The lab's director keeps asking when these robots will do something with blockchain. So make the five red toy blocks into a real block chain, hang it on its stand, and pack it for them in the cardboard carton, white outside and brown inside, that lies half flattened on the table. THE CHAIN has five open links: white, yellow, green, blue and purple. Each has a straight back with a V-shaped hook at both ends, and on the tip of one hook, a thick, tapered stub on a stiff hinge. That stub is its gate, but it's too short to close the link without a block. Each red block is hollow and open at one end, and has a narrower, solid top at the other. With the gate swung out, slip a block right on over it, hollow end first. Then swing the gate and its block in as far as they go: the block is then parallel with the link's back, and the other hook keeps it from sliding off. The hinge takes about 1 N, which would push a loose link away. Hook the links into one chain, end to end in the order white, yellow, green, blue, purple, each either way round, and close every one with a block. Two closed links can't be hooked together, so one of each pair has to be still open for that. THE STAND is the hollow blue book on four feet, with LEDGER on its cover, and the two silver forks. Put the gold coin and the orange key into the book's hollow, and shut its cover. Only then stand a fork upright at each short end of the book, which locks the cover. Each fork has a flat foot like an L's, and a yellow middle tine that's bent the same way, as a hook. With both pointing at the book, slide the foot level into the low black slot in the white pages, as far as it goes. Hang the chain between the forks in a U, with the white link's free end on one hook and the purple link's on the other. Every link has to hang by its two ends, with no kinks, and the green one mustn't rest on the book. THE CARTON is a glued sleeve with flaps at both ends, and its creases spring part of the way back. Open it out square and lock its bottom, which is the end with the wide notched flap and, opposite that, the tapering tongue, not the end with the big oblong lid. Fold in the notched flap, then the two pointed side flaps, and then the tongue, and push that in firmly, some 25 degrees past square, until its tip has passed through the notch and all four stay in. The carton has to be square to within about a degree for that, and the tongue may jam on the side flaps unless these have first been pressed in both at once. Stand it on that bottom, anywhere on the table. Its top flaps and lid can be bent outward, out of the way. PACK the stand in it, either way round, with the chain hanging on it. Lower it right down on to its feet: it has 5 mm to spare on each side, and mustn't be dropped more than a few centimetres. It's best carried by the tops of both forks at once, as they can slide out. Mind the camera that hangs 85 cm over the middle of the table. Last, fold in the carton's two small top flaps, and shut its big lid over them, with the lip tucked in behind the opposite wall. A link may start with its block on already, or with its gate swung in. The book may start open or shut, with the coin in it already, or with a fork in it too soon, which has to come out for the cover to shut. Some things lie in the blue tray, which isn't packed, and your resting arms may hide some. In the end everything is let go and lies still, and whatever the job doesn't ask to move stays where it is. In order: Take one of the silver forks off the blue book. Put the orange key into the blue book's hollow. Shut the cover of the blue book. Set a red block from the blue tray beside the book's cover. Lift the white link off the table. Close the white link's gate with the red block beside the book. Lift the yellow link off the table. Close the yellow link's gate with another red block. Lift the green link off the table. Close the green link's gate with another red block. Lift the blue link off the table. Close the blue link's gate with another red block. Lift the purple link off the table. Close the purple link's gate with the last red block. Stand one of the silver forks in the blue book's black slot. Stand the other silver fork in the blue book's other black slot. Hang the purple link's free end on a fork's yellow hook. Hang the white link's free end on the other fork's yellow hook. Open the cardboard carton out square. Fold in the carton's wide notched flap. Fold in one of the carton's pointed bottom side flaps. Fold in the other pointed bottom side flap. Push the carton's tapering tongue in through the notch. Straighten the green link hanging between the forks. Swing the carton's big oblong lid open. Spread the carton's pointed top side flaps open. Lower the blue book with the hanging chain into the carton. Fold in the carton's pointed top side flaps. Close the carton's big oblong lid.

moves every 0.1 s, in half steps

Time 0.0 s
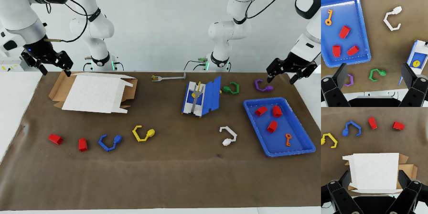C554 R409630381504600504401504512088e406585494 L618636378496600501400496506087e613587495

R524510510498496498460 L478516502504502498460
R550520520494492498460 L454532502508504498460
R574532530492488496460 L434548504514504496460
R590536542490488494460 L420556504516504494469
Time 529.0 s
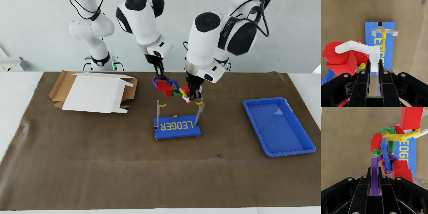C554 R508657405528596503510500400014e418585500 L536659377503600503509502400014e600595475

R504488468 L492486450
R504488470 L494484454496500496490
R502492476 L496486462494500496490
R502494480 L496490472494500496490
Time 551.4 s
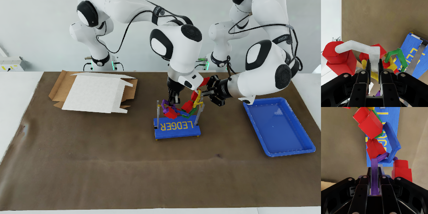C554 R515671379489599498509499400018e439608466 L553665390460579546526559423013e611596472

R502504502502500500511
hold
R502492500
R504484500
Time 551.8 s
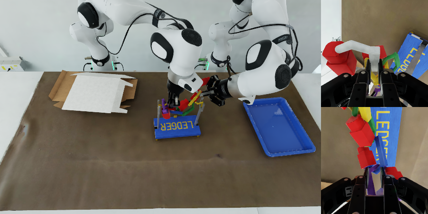C554 R515673379488599499509500400024e440609465 L553666390460579546526559423013e611596472

R504482500
R504482500
R504482500
R504482500
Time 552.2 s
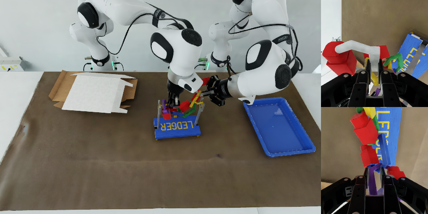C554 R515673379488599499509500400024e440609465 L553666390460579546526559423013e611596472

R504482500
R504482500
R504482502
R502486504
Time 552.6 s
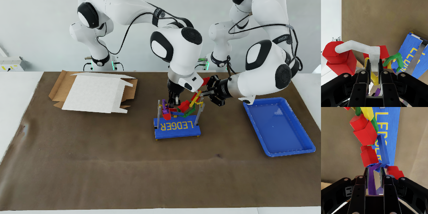C554 R516672378489599498509499400025e440609465 L553665390459579546526559423013e611596472

R500492504
R498486506
R500478506
R500460506
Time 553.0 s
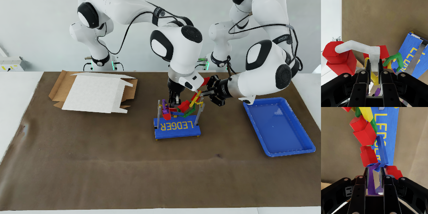C554 R516670378490599498509499400025e440608465 L553665390459579546526559423013e611596472

R498446508
R490424508
R484408508
R462406510
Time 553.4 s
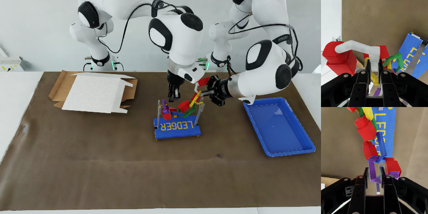C554 R514660379490599498507499400025e440608466 L553665390459579546526559423013e611596472

R442410512
R422432516
R404452520
R398470524502496502500
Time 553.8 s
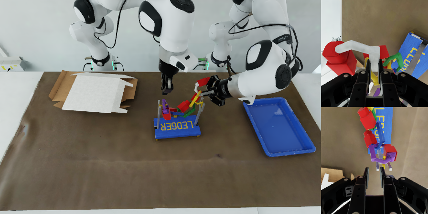C554 R506648378491600498507499400025e436604468 L553665390459579546526559423013e611596472

R390484530502496504500
R388490534502496504500
R386494536502496504500
R412498532
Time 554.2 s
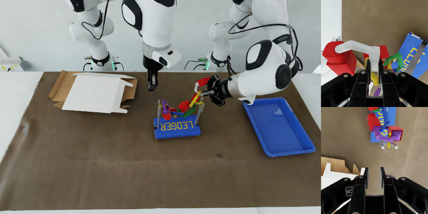C554 R492645381490600499507500400025e428596475 L553665390459579546526559423013e611596472

R414500530
R418500528
R420500526
R424498524
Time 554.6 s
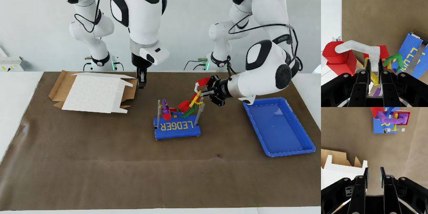C554 R482644383489599499507500400025e423592481 L553665390459579546526559423013e611596472

R442500520
R450500520
R456502518
R458502516
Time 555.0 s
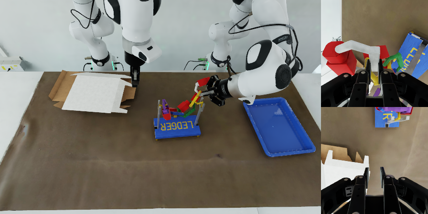C554 R477644384489599499507500400025e421590485 L553665390459579546526559423013e611596472

R460500514
R460500514
R462500514
R464500514
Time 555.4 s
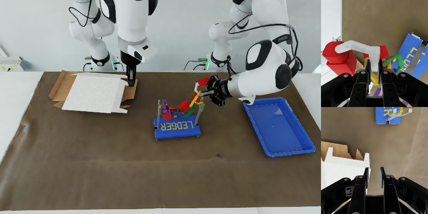C554 R474644384489599499507500400025e419589487 L553665390459579546526559423013e611596472

R466500514
R472500512
R476500512
R480502510
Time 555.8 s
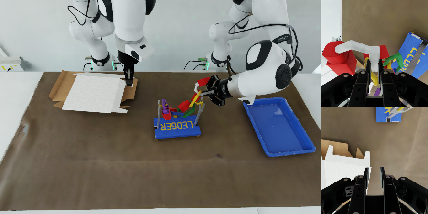C554 R472643385489599499507500400025e419588488 L553665390459579546526559423013e611596472

R484502510
R484502508
R484502508
R484502508
R484502508
R484502508
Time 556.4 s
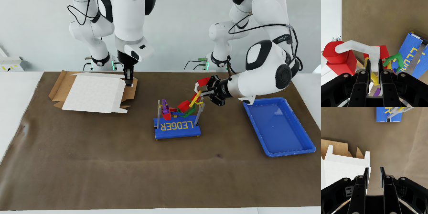C554 R471644385489599499508500400025e419588489 L553665390459579546526559423013e611596472

R484500508
R488498508
R494498506
hold
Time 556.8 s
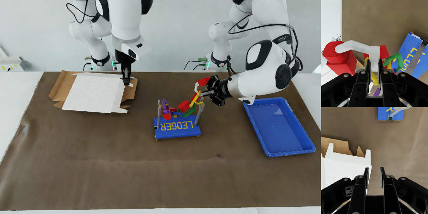C554 R469643386489599499509500400025e418587491 L553665390459579546526559423013e611596472

hold
R504502498
R504502496
R504502496
R504502496
R504502496
R504500496
R504500496
R504500496
R504500496
R504500496
R504500496
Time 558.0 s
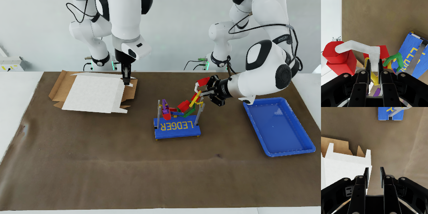C554 R469644386489599499509500400025e418587491 L553665390459579546526559423013e611596472

R526496502494494500540
R548490508488490498540
R572486518482484498540
R584484528478482500540
